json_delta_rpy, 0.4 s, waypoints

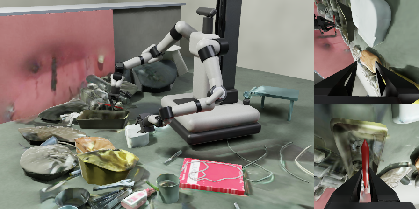R 508 -252 148, 16 -8 -98, 38 92 -1, 15. L 459 147 151, 39 -71 -59, -11 60 -79, 44. Camera 911 1700 876, -32 -88 -34, -94 34 0

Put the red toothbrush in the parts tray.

{"right": {"position": {"x": 18.4, "y": -0.5, "z": -57.9}, "rotation": {"roll": -1.7, "pitch": -4.6, "yaw": -0.1}, "grip": 0.00}, "left": {"grip": 0.50}}
